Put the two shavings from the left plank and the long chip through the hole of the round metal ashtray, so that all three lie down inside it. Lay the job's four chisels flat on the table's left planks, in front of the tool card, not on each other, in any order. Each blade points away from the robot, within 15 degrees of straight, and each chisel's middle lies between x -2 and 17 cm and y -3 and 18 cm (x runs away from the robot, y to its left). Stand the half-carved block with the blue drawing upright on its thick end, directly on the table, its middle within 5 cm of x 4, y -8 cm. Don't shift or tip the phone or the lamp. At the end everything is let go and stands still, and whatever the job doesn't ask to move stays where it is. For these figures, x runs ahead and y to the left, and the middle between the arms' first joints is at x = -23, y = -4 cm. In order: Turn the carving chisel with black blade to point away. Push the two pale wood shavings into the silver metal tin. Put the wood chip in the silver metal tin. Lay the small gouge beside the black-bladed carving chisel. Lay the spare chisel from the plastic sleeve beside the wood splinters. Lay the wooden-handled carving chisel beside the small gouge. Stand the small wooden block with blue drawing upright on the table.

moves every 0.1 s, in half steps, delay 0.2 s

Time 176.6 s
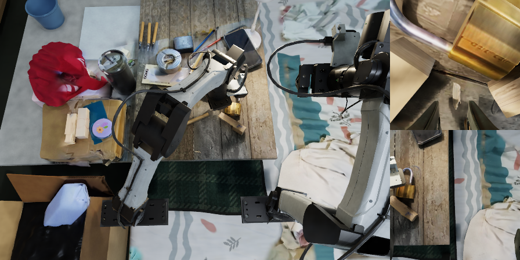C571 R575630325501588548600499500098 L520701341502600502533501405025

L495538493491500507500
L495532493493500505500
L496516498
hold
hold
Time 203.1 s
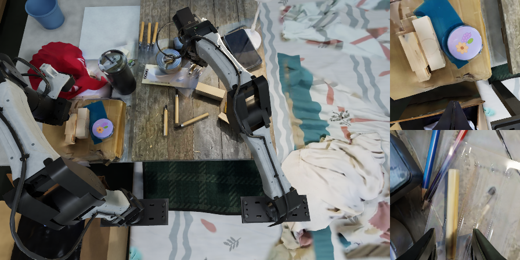C571 R504695387504592539590514458030 L414658313505599515597499475000

R500504500
hold
hold
hold
hold
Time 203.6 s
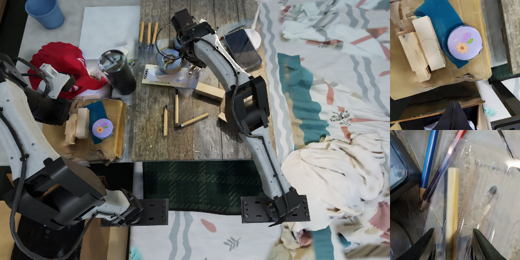C571 R504696387505592539590513457030 L414658313505599515597499475000

R498512502500502502494
R496522502498502502494
R496530502
R496524504
R494518503
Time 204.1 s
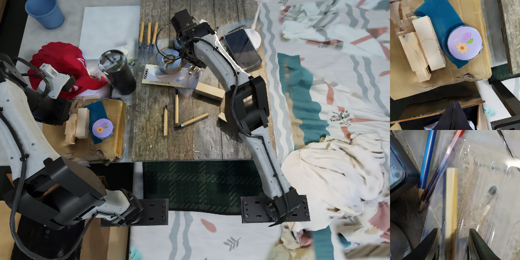C571 R504698387506592538589512457025 L414658313505599515597499475000

R491514505500500504500
R491516505
R492522503
R492522503499502506500
R492516501
